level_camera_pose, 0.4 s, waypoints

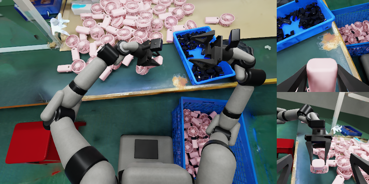R 202 386 332, -99 -5 14, 14 -21 97, 88. L 83 492 360, 80 59 0, -15 20 -97, 43. Camera 678, -1 93 38, 100 2 0
R550597333401495514514479597088 L521623340580559500485520403043

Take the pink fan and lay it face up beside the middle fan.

R561593330401495513514480597090 L526630339559580498474517405000
